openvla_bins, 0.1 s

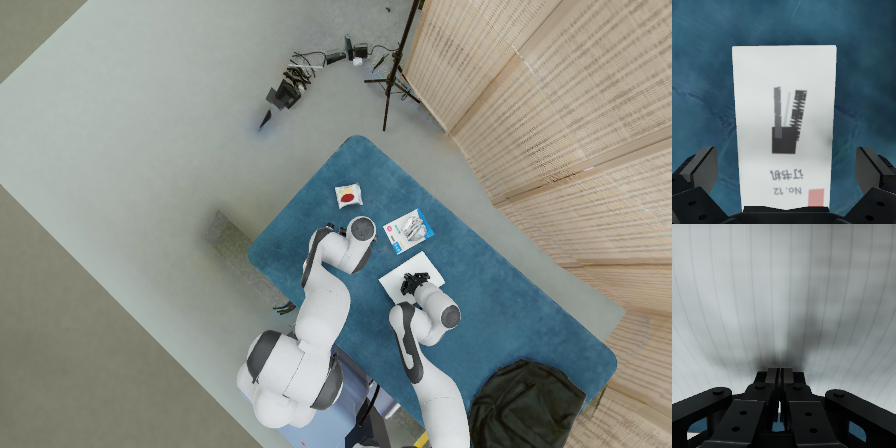R 285 210 1340, -19 -22 96, -84 55 -4, 2. L 81 46 1308, 1 10 100, -97 -23 3, 85. Camera 1385, -1 -9 -100

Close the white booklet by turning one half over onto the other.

128 128 128 128 128 128 0 128 128 128 128 128 128 255
